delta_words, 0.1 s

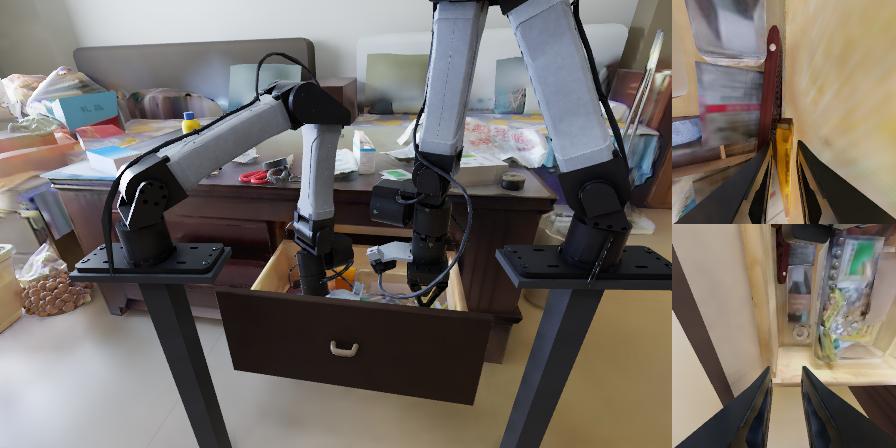R 150 407 493, 1 100 0, 20 0 98, 32. L -44 547 532, 13 90 -41, -16 -39 -91, 27. Camera 801, -1 45 89, 100 3 0

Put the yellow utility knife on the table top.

R right 0 open 1 L right 6 down 5 near 2 tipaway 1 open 1
